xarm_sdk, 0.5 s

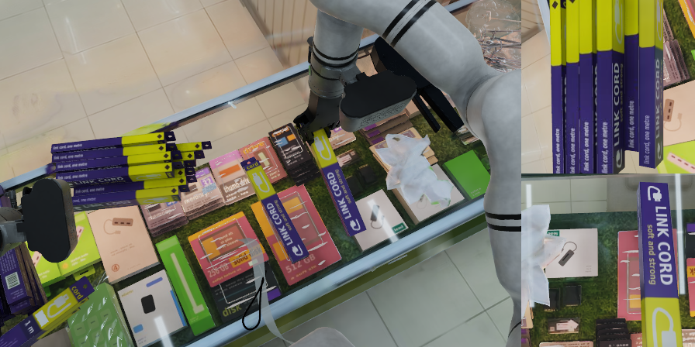R 404 -202 98, -3 0 -100, 0 100 0, 28. L 481 246 69, 47 -16 -87, -82 28 -50, 30. Camera 118 43 743, 37 -18 -91, -43 -90 0
right.set_servo_cartesian([404.3, -201.6, 97.7, -179.9, -1.9, -180.0])
right.set_gripper_position(382)
left.set_servo_cartesian([481.0, 246.0, 69.5, -150.2, 0.3, -108.8])
left.set_gripper_position(407)

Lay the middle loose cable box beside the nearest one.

right.set_servo_cartesian([415.3, -201.8, 45.2, -179.9, -1.9, -179.9])
right.set_gripper_position(0)
left.set_servo_cartesian([498.3, 238.8, 35.8, -149.9, -0.1, -109.3])
left.set_gripper_position(393)
